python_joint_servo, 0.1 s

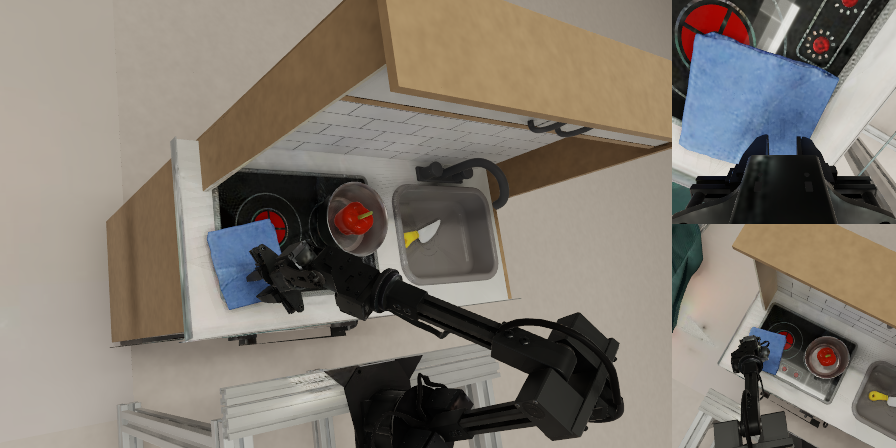R joints 38 15 37 -1 37 98, 207 166 42, 1 -1 -100, -86 -51 0, 22. Camera 146 500 700, 18 -57 -80, -11 -82 56
arm.servo_j([0.664, 0.265, 0.649, -0.009, 0.646, 1.709])
arm.gripper.move(0.022)

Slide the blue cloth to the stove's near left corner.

arm.servo_j([0.666, 0.242, 0.647, -0.017, 0.654, 1.712])
arm.gripper.move(0.021)
